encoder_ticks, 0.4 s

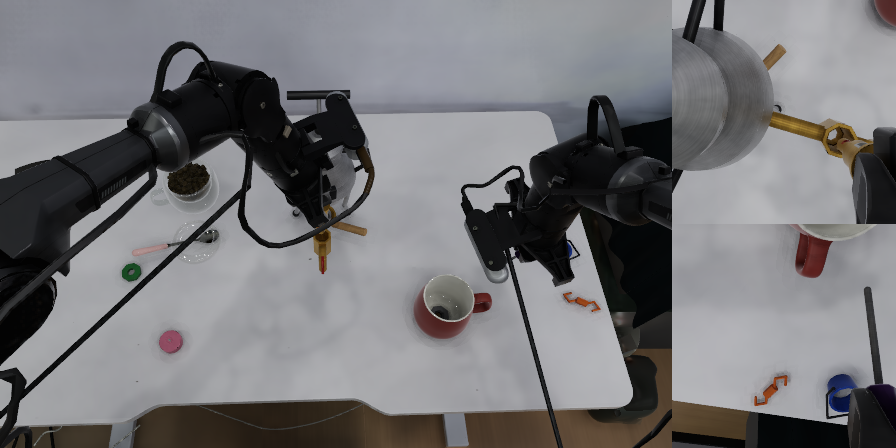R joints 11 100 -55 -13 46 -83, 305 -276 216, 9 -14 -99, 97 25 5, 11. L joints -34 115 -93 -12 55 41, 358 2 288, 11 -33 -94, -95 -32 0, 10. Camera -1 0 850, 49 -2 -87, -4 -100 1
2169,3187,1427,1902,2574,1105,11,1658,3354,988,1915,2678,2520,10

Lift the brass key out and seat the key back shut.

2169,3187,1427,1902,2574,1105,0,1665,3365,994,1893,2671,2577,0
